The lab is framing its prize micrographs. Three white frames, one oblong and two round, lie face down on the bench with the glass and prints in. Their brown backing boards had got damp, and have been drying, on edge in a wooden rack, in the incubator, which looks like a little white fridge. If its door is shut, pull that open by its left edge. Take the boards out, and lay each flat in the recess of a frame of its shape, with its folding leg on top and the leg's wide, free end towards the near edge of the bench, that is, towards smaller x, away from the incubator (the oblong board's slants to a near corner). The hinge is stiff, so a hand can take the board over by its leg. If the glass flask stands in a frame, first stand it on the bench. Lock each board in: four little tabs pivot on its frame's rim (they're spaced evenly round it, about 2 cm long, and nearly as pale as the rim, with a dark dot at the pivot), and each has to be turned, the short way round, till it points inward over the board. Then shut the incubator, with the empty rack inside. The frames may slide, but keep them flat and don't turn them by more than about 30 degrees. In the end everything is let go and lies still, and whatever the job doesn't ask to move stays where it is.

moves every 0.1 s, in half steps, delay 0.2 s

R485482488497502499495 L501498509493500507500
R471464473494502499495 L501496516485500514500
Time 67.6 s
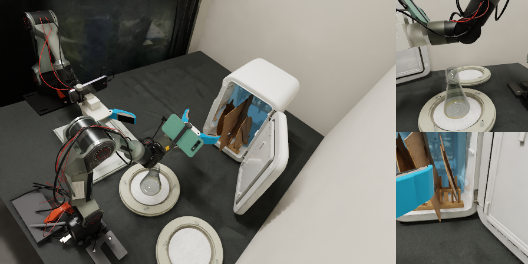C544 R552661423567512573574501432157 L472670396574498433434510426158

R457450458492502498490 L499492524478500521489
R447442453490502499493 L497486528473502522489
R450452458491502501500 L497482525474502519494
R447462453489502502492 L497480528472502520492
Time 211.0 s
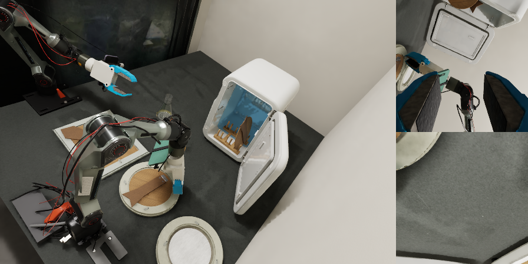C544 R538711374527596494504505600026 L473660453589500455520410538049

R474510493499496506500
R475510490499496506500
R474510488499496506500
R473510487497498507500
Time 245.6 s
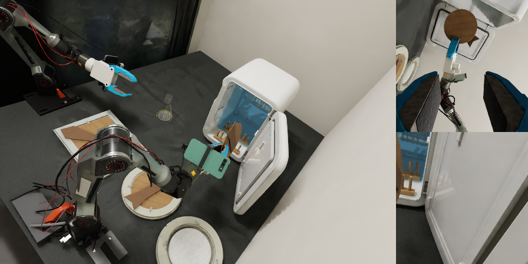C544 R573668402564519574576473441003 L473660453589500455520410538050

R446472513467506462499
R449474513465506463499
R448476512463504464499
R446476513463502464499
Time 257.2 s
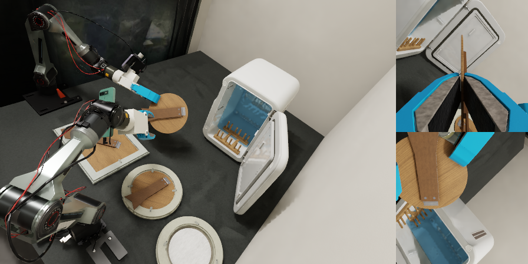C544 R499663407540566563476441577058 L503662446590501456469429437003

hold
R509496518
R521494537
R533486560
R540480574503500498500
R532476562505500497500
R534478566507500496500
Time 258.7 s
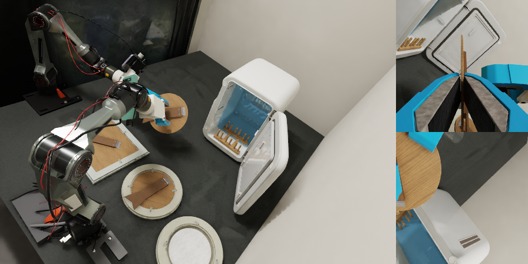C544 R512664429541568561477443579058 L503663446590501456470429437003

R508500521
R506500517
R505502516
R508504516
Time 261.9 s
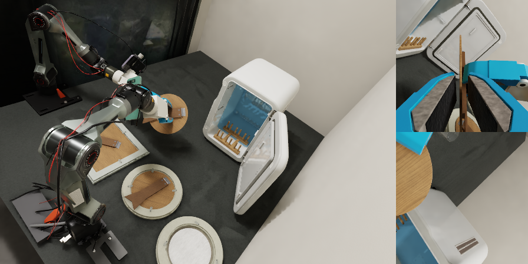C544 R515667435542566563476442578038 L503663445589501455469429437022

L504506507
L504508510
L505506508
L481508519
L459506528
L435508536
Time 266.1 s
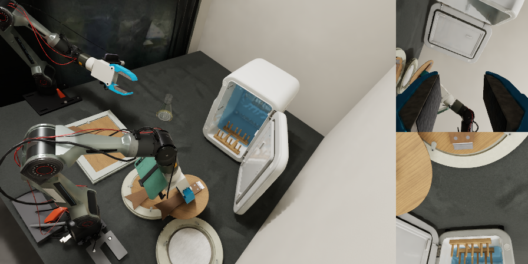C544 R541688357544588515446513583038 L473658453589499455516407534049

R519536422484496520490 L497516499
R510528444488496515490 L498514501
R510526444489496516490 L498514501
R510528434490494518490 L498514501
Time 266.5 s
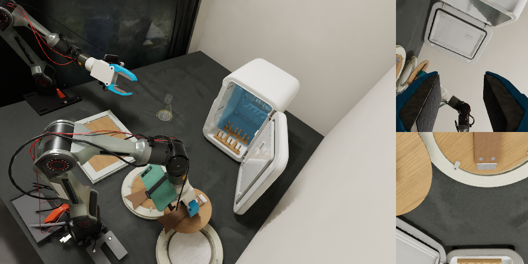C544 R545693345537593508443516581038 L473659453589499455518409537049

R515534422490494521490 L500510500
R507528444492494517490 L500508500
R505528445495494518490 L501504502
R506528442495494518490
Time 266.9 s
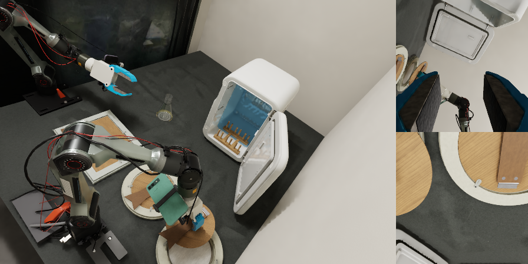C544 R549696335530595503440516578038 L473660453589501455519409537049

R506530439496492519490
R502528451496494517490
R497528462498494515490
R495528470500496514490
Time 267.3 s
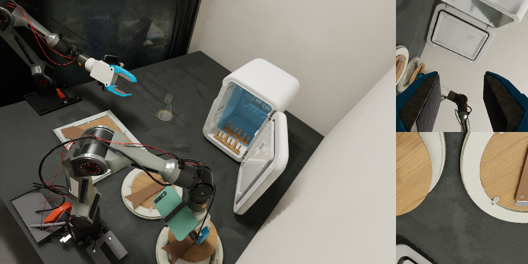C544 R552700326523597501436514575038 L473660453589501455520409537049

R493526474500496514490
R492522479501498513490
R489520483500498512490
R487516487502500511490
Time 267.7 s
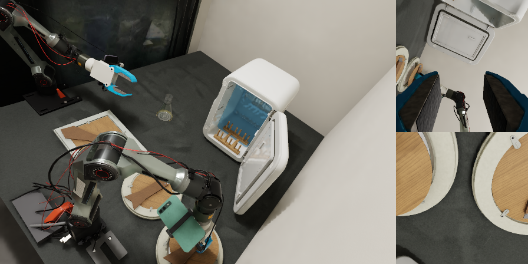C544 R554704321518598501433511573038 L473660453589501455520409537049

R486518492502500511490
R485520495502500511490
R485522498502500511490
R486518500502502511490
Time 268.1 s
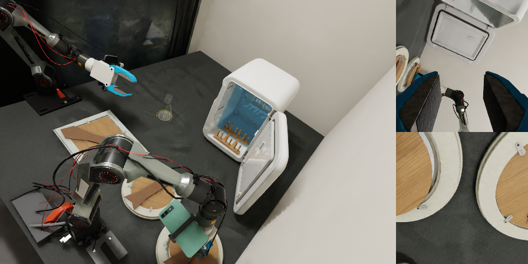C544 R554706319515599501432509572038 L473660454589501455520409537049

R486512500503502508490
R486508500502502506490
R486506500502502506490
R486506500502502506490
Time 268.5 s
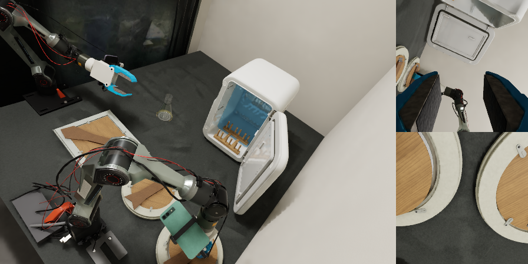C544 R554707319512599501431508572038 L473660454589501455520409537049

R486506500502502506490
R487506499
R491504501
R496502500
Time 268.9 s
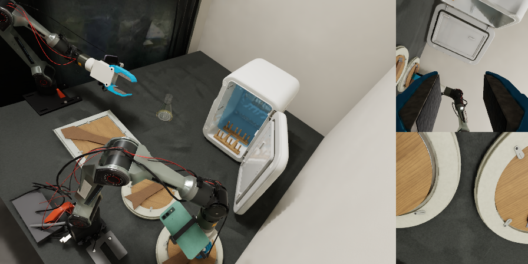C544 R553708319511599501431506573038 L473660454589501455520409537049

R497502502
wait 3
R499502506
R499500510
R499500510
R500500507
R500504507
R500510507499500503490
R502512506
R502512506
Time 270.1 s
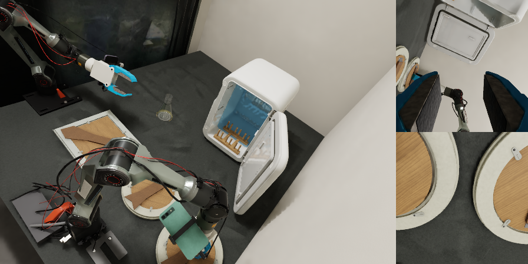C544 R553708319510600502432505573038 L473660454589501455520409537049

R503508505501500502490
R505508504
R507506503
R509506504
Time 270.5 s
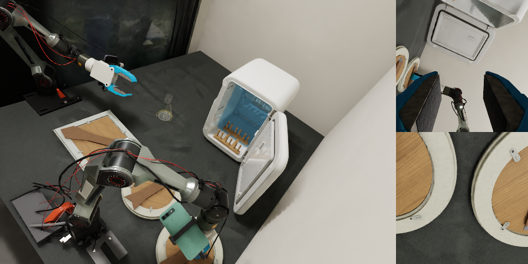C544 R552710319508600502431504573038 L473660454589501455520409537049

R511504507
R514504508
R514502508
R515500509
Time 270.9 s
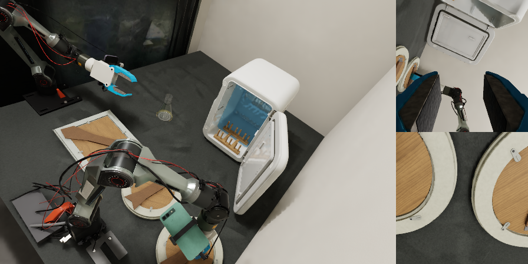C544 R552710319507600502431503573038 L473660454589501455520409537049

R515500509
R515500509
R513500509
R513502509502500496490
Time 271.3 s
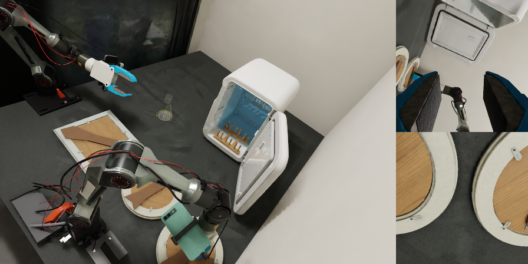C544 R553710319507600502431503573038 L473660454589501455520409537049

R513504509504500495490
R513506509506500494490
R510508508508500495490
R506510506510500494490
R505510504507500493490
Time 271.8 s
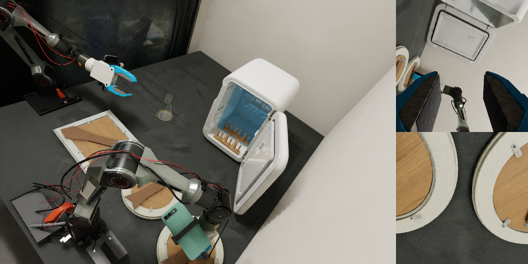C544 R553710320507600504431502573038 L473660454589501455520409537049

R504510502506500494490
R501510502
R498508501
R498508501
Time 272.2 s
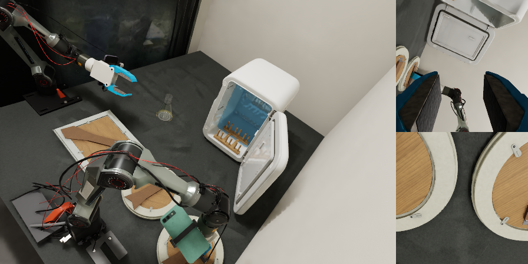C544 R553711320509599507431501572038 L473660454589501455520409537049

R498510501
R498510501
R498510501
R500510500
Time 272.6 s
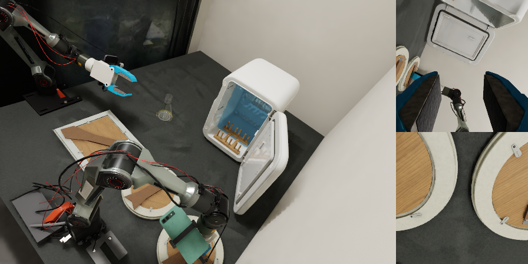C544 R553710320510599508431501572038 L473660454589501455520409537049

R498510501
R500508500
R500508500
R498508501
R500508500
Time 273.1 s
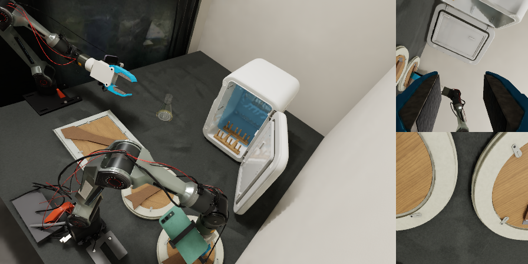C544 R553710320510599508431502572038 L473660454589501455520409537049

R500508500
R500508500
R500508500
R498500501
R498492501
R499490503498502501490
R500490504497502502490
R503486505496500500490
R504484507494500502490
R505486504
R504486502
R503488498
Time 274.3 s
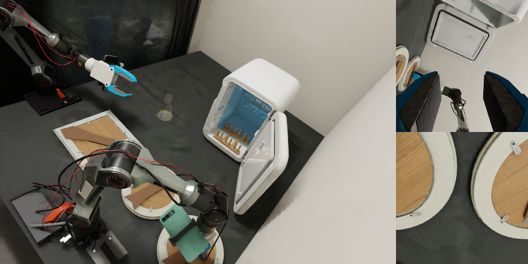C544 R554710321510599507431502573038 L473660453589501455520409537049

R502488496
R502490496
R501492497
R501494497
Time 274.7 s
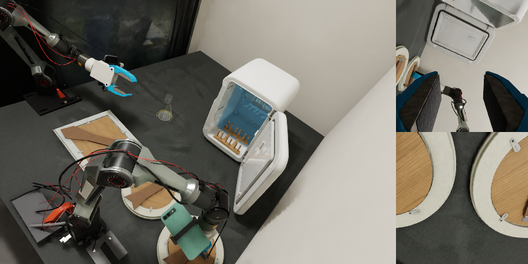C544 R554709321510599506431502573038 L473660453589501455520409537049

R501496497
hold
hold
hold
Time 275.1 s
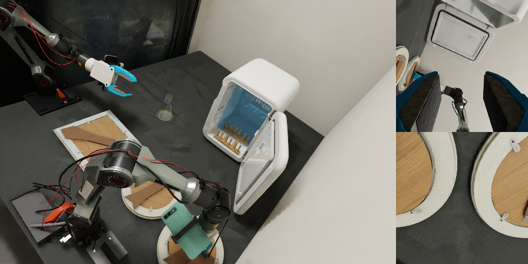C544 R554709321510599505431503572038 L473660453589501455520409537049

R500504500
R498508501
R500510500
R501512502
R501512502
R505510504
R507510503502500496490
R508510505
R508510505506500494490
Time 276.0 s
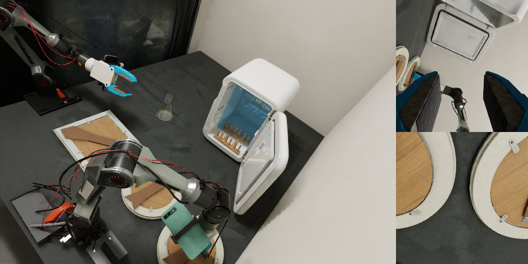C544 R554709321509599505431502573038 L473660453589501455520409537049

R508510505508500495490
R507512503508500495490
R505510504507500493490
R502508503506500494490
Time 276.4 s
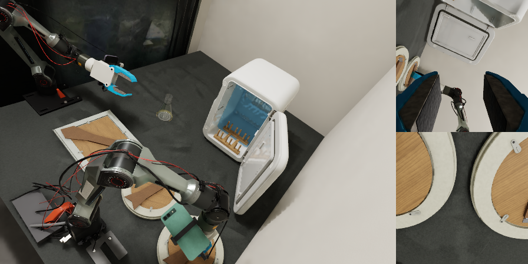C544 R554710321510599507431502572038 L473660453589501455520409537049

R501508502504500495490
R501506502
R498504501
R498504501
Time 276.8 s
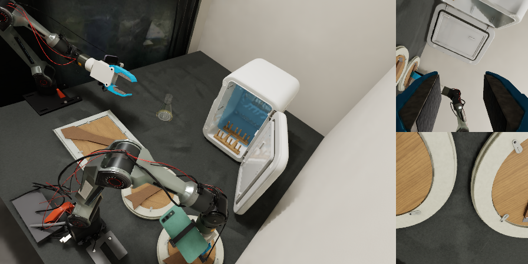C544 R554711321512599509431502572038 L473660453589501455520409537049

R498504501
R499504503
R498504501
R498504501
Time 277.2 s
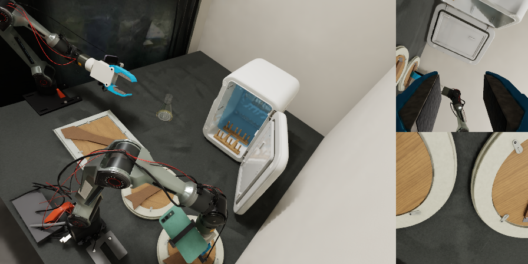C544 R554711321512599509431502572038 L473660453589501455520409537049

R498504501
hold
hold
hold
hold
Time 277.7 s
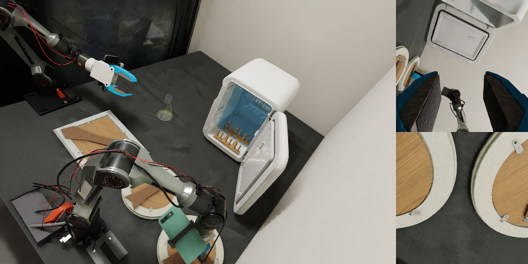C544 R554711321513599510431502573038 L473660453589501455520409537049

hold
R500500500501500502514
R498500501501500502510
R498498501500500500530
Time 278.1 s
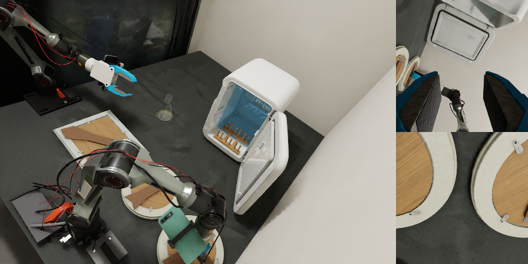C544 R554711321513599510431502573039 L473660453589501455520409537049

R500496500500500500523
R500484500500500500512
R500474500
R503468501499500498500
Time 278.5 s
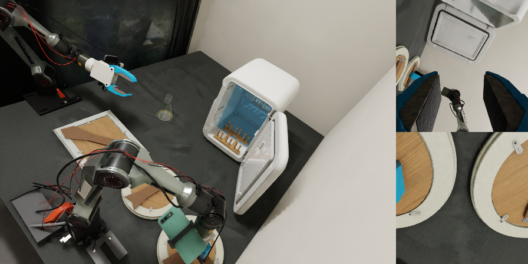C544 R554711321513599510431502572069 L473660453589501455520409537049

R504464500498500494500
R506460498498502489500
R509456499499504487500
R517464497501516487496
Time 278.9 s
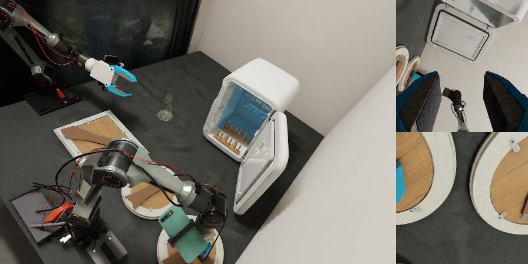C544 R554708321514599510431503572069 L473660453589501455520409537049

R526474493502526489500
R539482490505538492490
R552484486506546491492
R562488482508552490489
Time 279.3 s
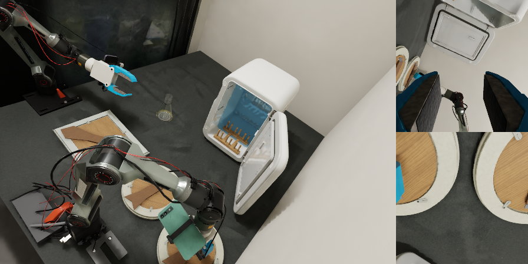C544 R556704321519598509437505577065 L473660453589501455520409537049

R559496481509554492493
R558498480509554492490
R560498479509554492492
R562496478509554492489
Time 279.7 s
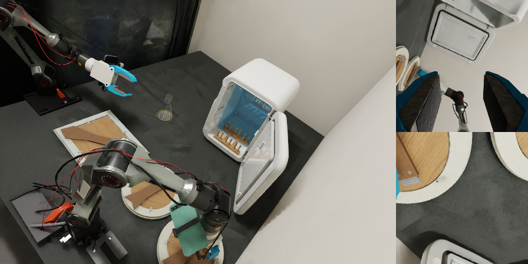C544 R563703319524597506459504591051 L473660453589501455520409537049

R561496476509554492492
R559498477509554492490
R556498476509554492493
R554500477509552492490
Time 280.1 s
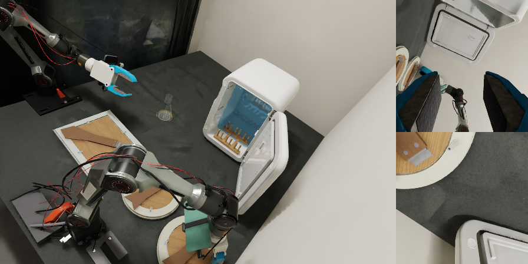C544 R571704316528596503487500599037 L473660453589501455520409537049

R550500478509548492492
R539498483507534493500
R529502486506526494500
R524506489503518493500
